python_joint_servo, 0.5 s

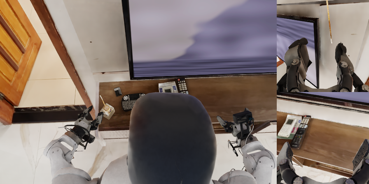R joints -118 -80 124 -125 -61 -35 21, 360 -352 197, 93 25 -25, 27 -96 3, 120. L joints 110 -91 -115 -118 -102 56 11, 364 251 184, 83 -52 -21, 54 84 1, 50. Camera -15 34 1248, 41 2 -91, 1 -100 -2
right.servo_j([-2.067, -1.389, 2.163, -2.185, -1.073, -0.619, 0.372])
right.gripper.move(0.120)
left.servo_j([1.926, -1.597, -2.011, -2.056, -1.776, 0.973, 0.198])
left.gripper.move(0.050)

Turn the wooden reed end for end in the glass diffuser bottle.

left.servo_j([1.891, -1.425, -1.914, -1.871, -1.731, 0.910, 0.010])
left.gripper.move(0.048)
